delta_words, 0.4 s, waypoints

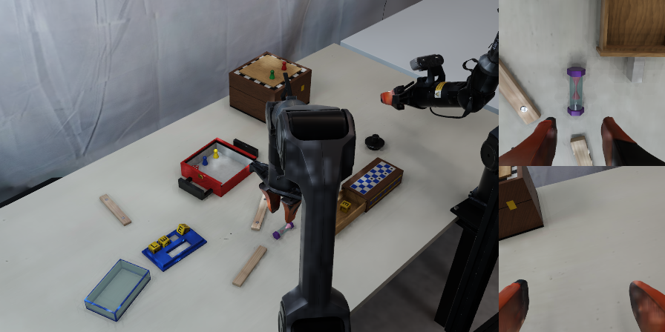R 359 764 1215, -56 45 69, 82 20 53, 71. L 64 799 844, 1 100 -2, 71 -2 -70, 31. Camera 870, 0 63 78, 100 0 0

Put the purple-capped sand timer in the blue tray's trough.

R right 0 open 1 L right 1 down 54 away 6 tipaway 1 open 1
